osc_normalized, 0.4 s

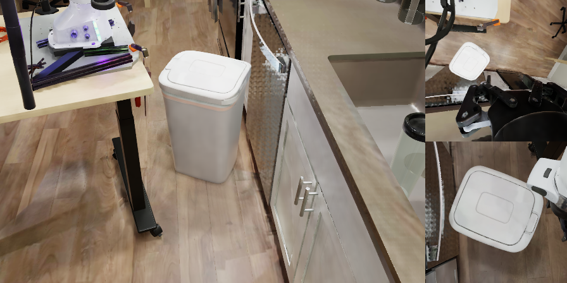R 343 222 216, 7 27 -96, -2 96 27, 89. Camera -95 -1471 701, 26 70 -66, 94 -35 1

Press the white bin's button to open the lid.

[0.080, -0.018, -0.271, -0.135, 0.105, -0.164, -0.01]
